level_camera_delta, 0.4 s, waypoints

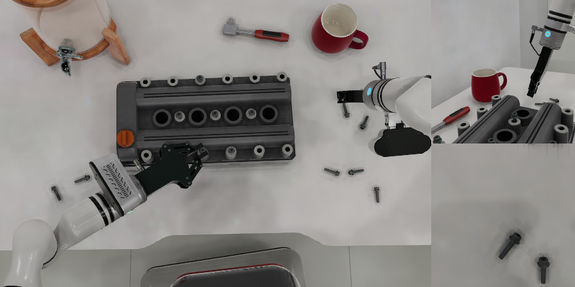R 284 927 292, -7 95 31, -99 -4 -10, 22. L -31 850 154, 77 34 53, 55 6 -84, 12. Camera 972, 0 98 20, 100 0 0

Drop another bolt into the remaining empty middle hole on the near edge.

R499504500504493495501 L500505501496493493488
